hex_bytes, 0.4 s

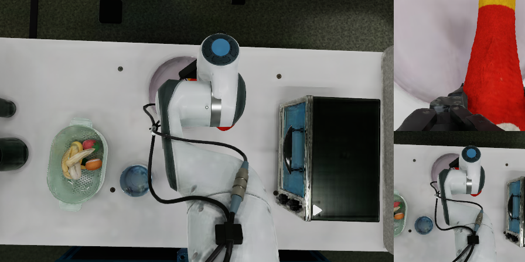R 64 841 145, 3 100 -4, 78 0 62, 56. Camera 935, 3 100 4, 100 -3 0

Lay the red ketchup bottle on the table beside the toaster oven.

61187B80C80C807A21CE8
